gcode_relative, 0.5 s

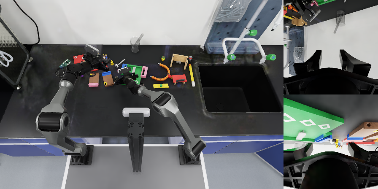R 515 88 59, 78 34 -53, -38 92 3, 85. L 451 170 304, 74 -52 -43, 58 82 0, 40. Camera -199 -12 1038, 50 -2 -87, -1 -100 2

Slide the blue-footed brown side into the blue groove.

T1 G91 G1 X-4.5 Y11.1 Z-4.0 A0.1 B-1.1 C-0.7 S85.9
T2 G91 G1 X0.0 Y0.0 Z0.0 A0.0 B0.0 C0.0 S39.9
